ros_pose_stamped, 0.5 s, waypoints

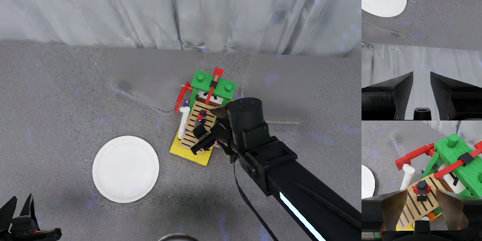R 443 -63 148, 56 41 -72, 59 -81 0, 46. L 246 282 281, 80 11 -59, -13 99 1, 27. Camera 235 0 768, 31 -1 -95, -2 -100 0
right_pose: {position: {x: 0.4430, y: -0.0634, z: 0.1479}, orientation: {x: -0.880, y: -0.289, z: -0.359, w: 0.117}}
right_gripper: {position: 0.0464}
left_pose: {position: {x: 0.2464, y: 0.2820, z: 0.2812}, orientation: {x: -0.054, y: 0.889, z: 0.035, w: 0.454}}
left_gripper: {position: 0.0266}

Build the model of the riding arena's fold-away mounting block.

right_pose: {position: {x: 0.4069, y: -0.1224, z: 0.2091}, orientation: {x: -0.794, y: -0.468, z: -0.387, w: -0.019}}
right_gripper: {position: 0.0475}
left_pose: {position: {x: 0.2464, y: 0.2820, z: 0.2812}, orientation: {x: -0.055, y: 0.889, z: 0.034, w: 0.454}}
